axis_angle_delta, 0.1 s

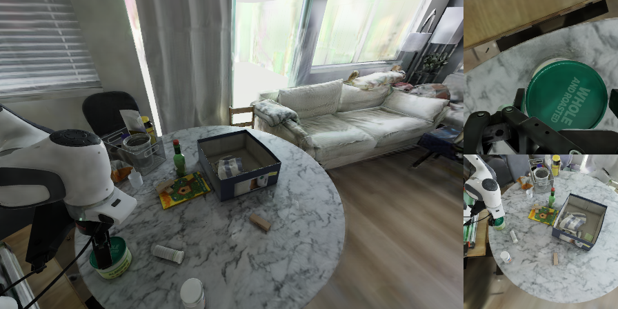R 246 -98 72, -18 7 -98, 35 94 0, 88. Camera 229 -515 583, 67 46 -59, 58 -82 2

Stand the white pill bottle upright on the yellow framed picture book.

position: 0.0 0.1 -0.1; rotation: 0.30 0.94 -0.15 0.7
